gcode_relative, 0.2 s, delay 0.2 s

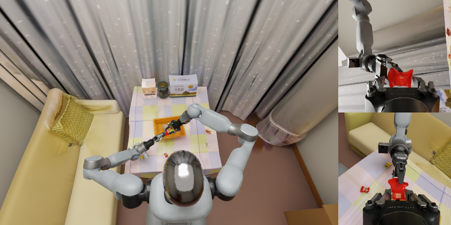R 446 47 216, -15 67 -73, 81 50 29, 31. L 448 47 214, 41 -87 29, 34 -15 -93, 66. Camera -125 44 1415, 53 -2 -85, -5 -100 -1

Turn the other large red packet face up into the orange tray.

T1 G91 G1 X5.6 Y-3.7 Z3.3 A-1.0 B-1.3 C2.0 S13.4
T2 G91 G1 X-5.2 Y11.6 Z-4.1 A0.3 B0.4 C0.3 S70.7
